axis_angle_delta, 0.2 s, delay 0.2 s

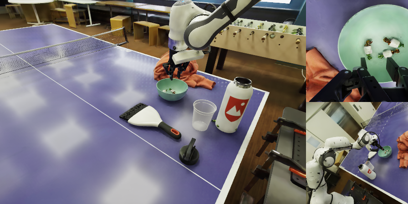R 699 -101 119, 7 -17 -98, 53 84 -10, 38. Camera 328 588 506, 48 -65 -58, -79 -61 2

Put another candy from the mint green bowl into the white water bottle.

position: 0.9 -0.5 -1.4; rotation: -0.79 -0.09 -0.60 1.6; gripper: 3.8
